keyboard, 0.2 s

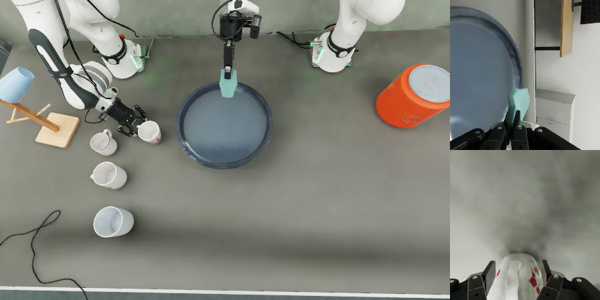R -406 901 424, 56 77 -31, 47 2 88, 61. L -22 628 493, -10 50 -86, -2 -87 -50, 7. Camera 936, -5 94 34, 100 5 0

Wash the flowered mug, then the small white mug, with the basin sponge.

L> x7
